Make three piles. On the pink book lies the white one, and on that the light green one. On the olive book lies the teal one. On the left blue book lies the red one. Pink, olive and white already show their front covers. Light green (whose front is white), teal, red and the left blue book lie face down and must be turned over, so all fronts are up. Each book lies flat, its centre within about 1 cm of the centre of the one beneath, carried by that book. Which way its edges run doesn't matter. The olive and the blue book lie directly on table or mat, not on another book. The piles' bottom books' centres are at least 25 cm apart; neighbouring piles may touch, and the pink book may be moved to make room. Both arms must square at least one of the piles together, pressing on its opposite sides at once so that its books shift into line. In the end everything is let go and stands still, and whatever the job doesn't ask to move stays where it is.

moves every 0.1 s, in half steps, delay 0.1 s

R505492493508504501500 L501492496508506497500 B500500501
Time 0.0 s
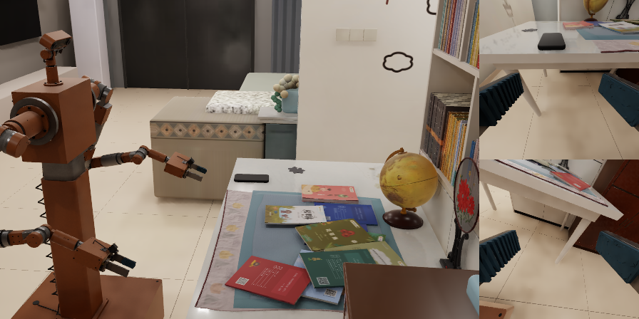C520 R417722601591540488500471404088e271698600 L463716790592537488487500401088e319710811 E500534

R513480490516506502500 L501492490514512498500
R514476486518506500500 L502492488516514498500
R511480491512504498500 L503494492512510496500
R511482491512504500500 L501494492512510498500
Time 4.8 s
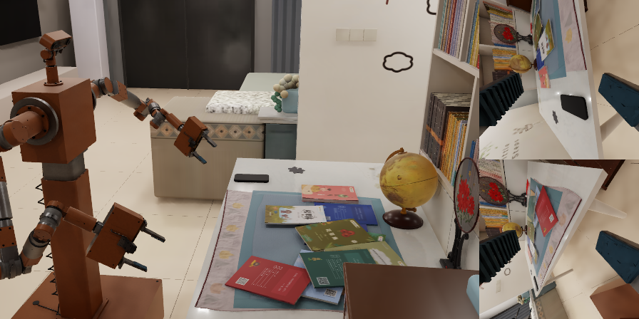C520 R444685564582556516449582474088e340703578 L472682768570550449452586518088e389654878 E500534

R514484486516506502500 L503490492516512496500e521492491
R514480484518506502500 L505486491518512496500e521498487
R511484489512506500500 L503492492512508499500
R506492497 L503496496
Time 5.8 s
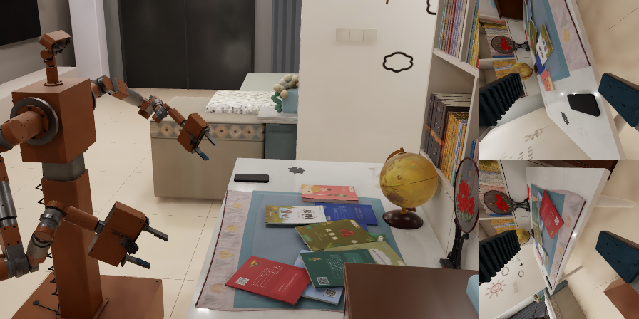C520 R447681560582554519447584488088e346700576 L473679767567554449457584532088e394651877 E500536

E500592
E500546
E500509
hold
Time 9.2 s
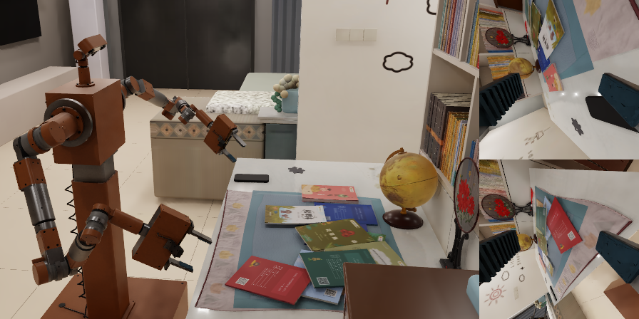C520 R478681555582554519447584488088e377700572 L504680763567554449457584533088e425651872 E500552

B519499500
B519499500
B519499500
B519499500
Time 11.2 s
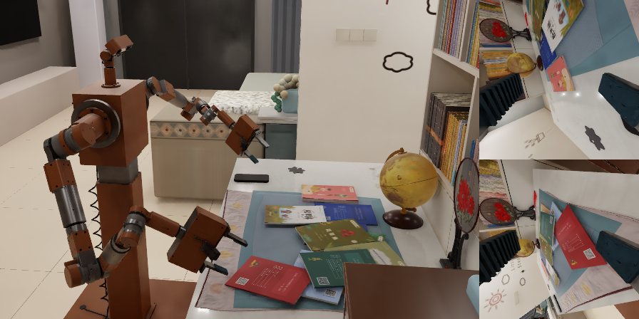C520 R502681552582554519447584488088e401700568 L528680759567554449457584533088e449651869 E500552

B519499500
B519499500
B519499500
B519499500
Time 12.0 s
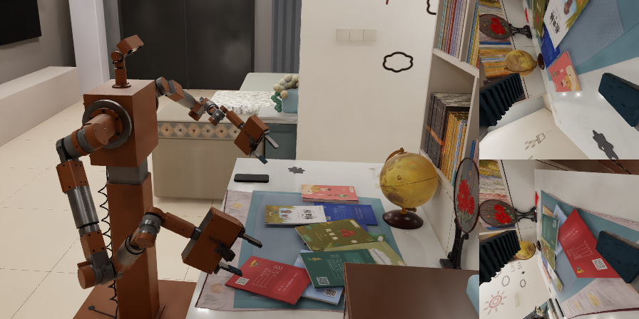C520 R512681551582554519447584488088e411700567 L538680758567554449457584533088e459651867 E500552

B519498500
B519498500
B518498500
B518499500
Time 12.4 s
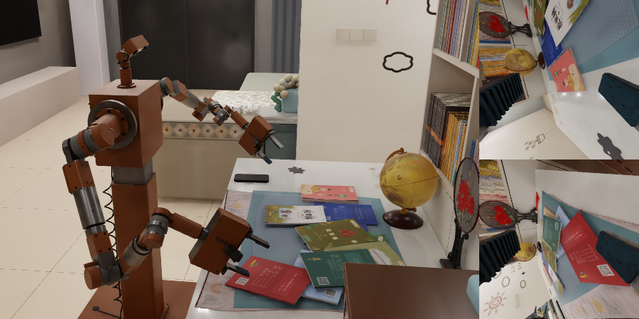C520 R517681550582554519447584488088e416700566 L543680757567554449457584533088e464651867 E500552

B518499500
B514499500
B509499500
hold
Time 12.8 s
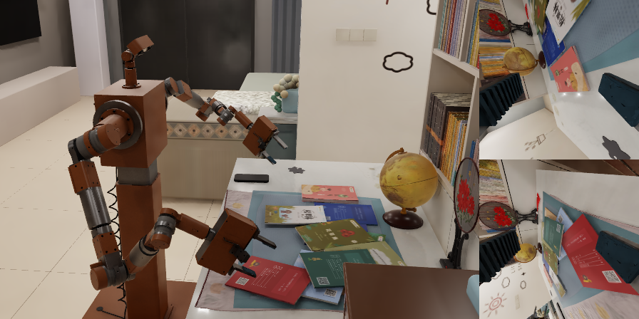C520 R521681549582554519447584488088e420700566 L547680756567554449457584533088e468651866 E500552

hold
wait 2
L503500496e501506496
L514502486500502496500e508522485
L529504472499502492500e514544468
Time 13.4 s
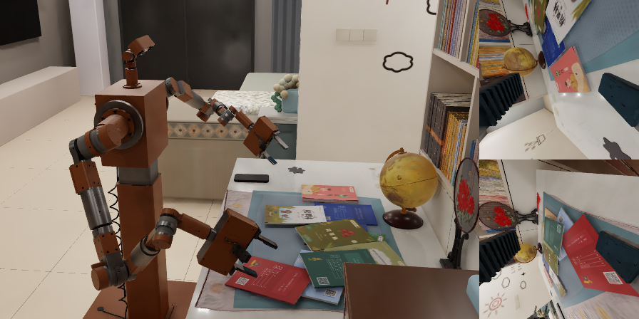C520 R521681549582554519447584488088e420700566 L548680755567554449458584533088e469653864 E500552

L541510459501502492500e524566447
L549514443501502492500e527580428
L554514429499502492500e529588410
L554516419497504494500e527592394
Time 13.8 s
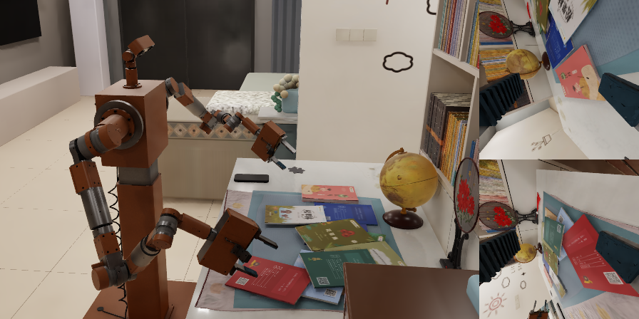C520 R522681549582554519447584488088e421700566 L558683746570550449464587534088e473667852 E500552

L551518409498504496500e523590378
L546518398e521586360
L535520389498504502500e514576351
L524522386500508504500e505562348
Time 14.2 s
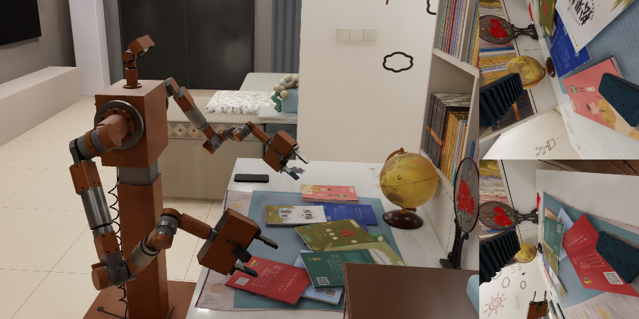C520 R522681549582554519447584488088e421700566 L569687727570548447467587535088e478685826 E500552

L513520379499510506500e499550347
L504518383497510506500e494534356
L494514386497510508500e489522364
L487512397499510508500e487512381
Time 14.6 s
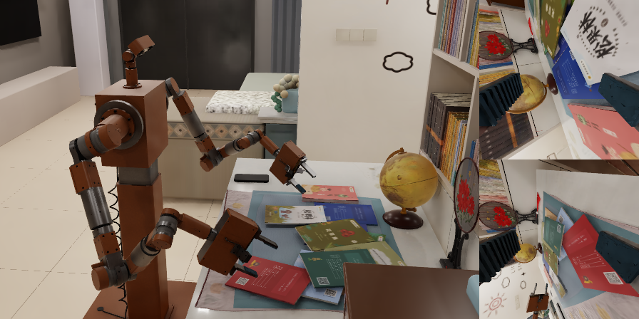C520 R522681549582554519447584488088e421700566 L572692703564551443465586538088e478695795 E500552

L483506411497510506500e488504403
L484502434497508506500e489500431
L489500461e495498458
L496498484e498498484
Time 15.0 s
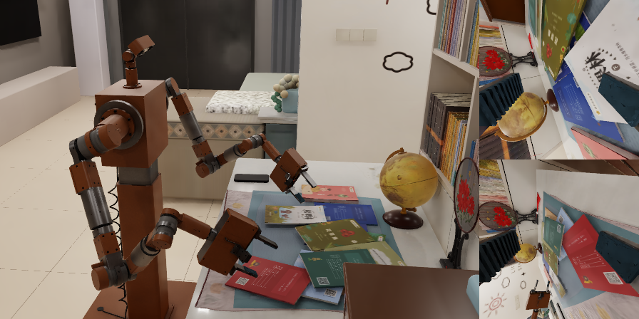C520 R522681549582554519447584488088e421700566 L569694686558553439464585539088e476696777 E500552

hold
hold
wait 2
L500510498
L500518496
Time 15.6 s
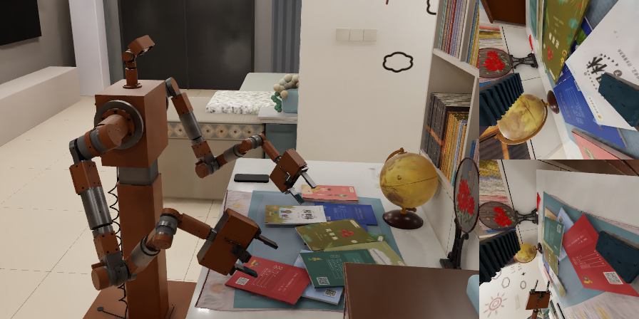C520 R522681549582554519447584488088e420700566 L568694685558553439463585539088e475696775 E500552

L498520496
L498518496
L498516496
L498514496
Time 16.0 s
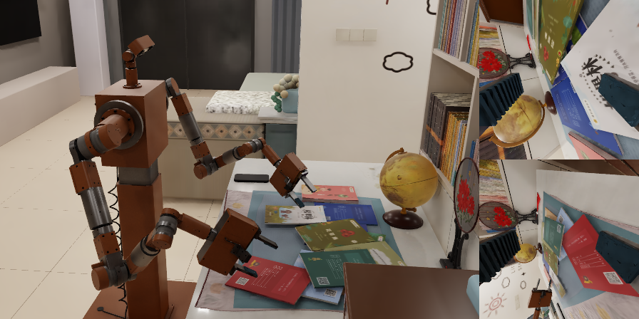C520 R522681549582554519447584488088e420700566 L568698685558554439463584539088e474697775 E500552

L500512496500502500500
L500512496
L498510498
L498510498
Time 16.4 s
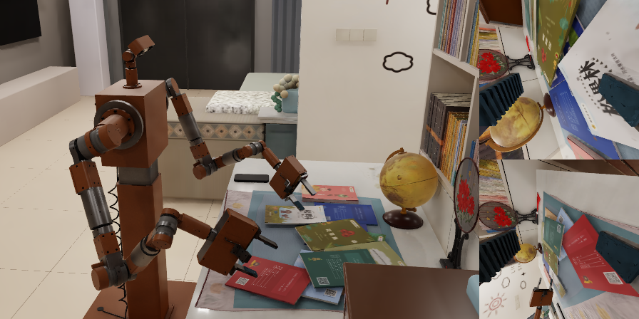C520 R522681549582554519447584488088e420700566 L568700684558553438464585539088e473698775 E500552

L500508498
L500508498
L500508498
L500504498
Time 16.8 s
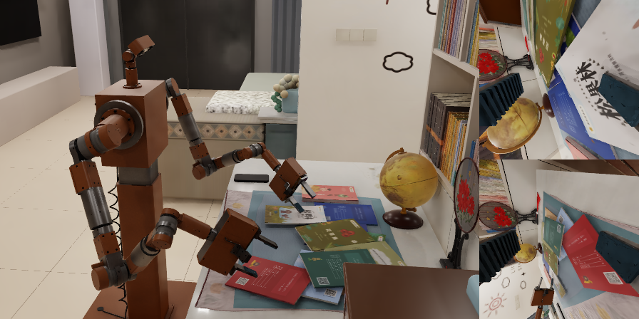C520 R522681549582554519447584488088e420700566 L568702684558554438464584539088e472698775 E500552

L500504500
L500506500
L500508500
L500508500
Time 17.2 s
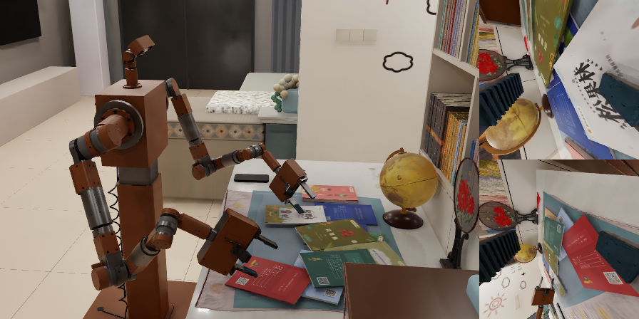C520 R522681549582554519447584488088e420700566 L568704683558554438464584539088e472699775 E500552

L500508500
L500508500
L498508500
L500506500
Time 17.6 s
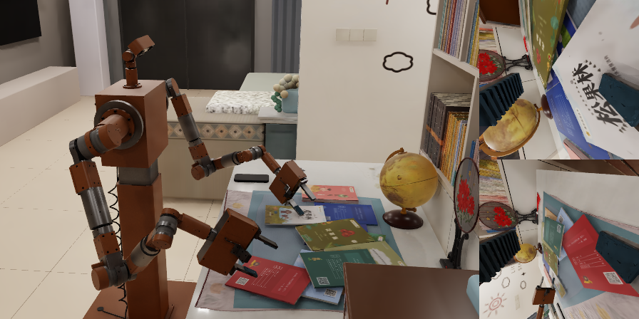C520 R522681549582554519447584488088e420700566 L568705683558553438464585539088e471699775 E500552

hold
hold
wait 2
L492504503
L485508506
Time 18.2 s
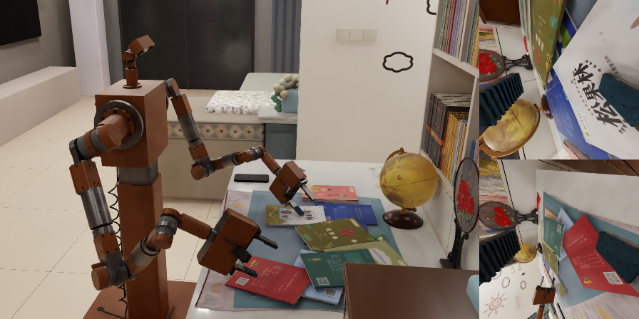C520 R522681549582554519447584488088e420700566 L568705683558553438464585539088e470699775 E500552

L477508509
L475506511
L473508511
L473506509
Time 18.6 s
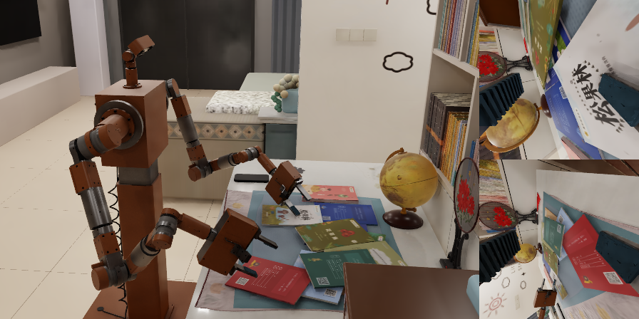C520 R522681549582554519447584488088e420700566 L564706685558552438465585539088e467702777 E500552

L473506509
L481504508
L481504508
L475504509
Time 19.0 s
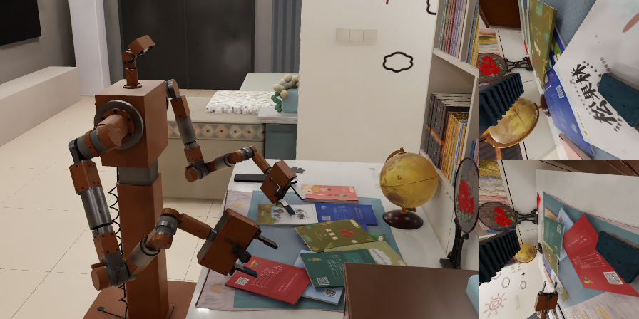C520 R521681549582554519447584488088e420700566 L559706687558552438465585539088e463704779 E500552

L473506511
L473506511
L473504511
L481504506
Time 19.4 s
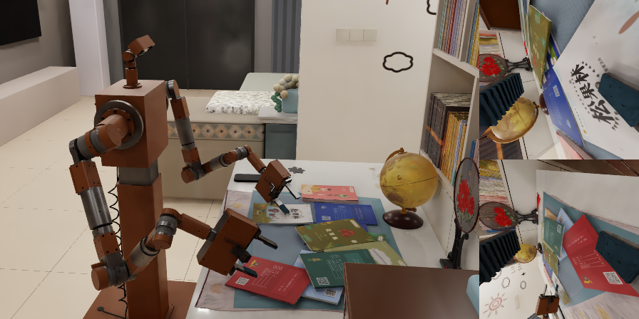C520 R521681549582554519447584488088e420700566 L554706689558552438465585539088e459706780 E500552

L481504506
L475504509
L473506511
L473506511
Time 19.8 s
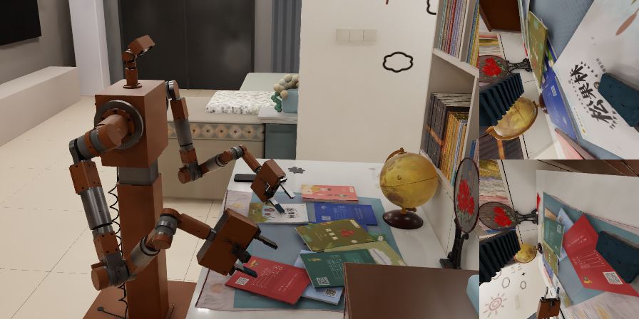C520 R521681549582554519447584488088e420700566 L549706691558552438465585539088e455708782 E500552

L473508511
L481506508
L479506509
L475502509
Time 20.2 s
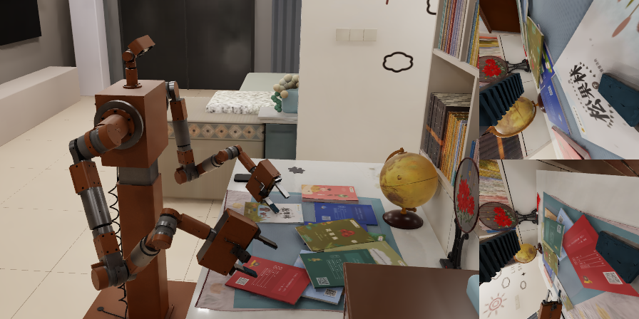C520 R521681549582554519447584488088e420700566 L544707693558552438465585539088e451710784 E500552

L473504509
L473506511
L473504511
L481504506
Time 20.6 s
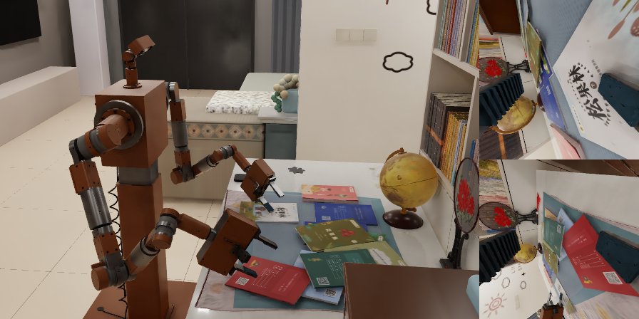C520 R521681549582554519447584488088e420700566 L539707695558552438465585539088e447711785 E500552

L481504506
L475504511
L473506511
L473506509
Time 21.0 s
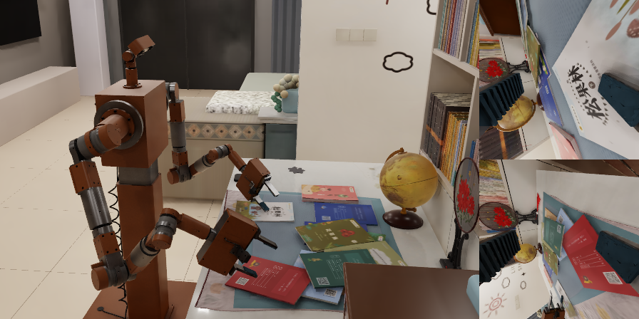C520 R521681549582554519447584488088e420700566 L535707697558552438465585539088e443712787 E500552

L473506509
L481504508
L479504509
L475504509
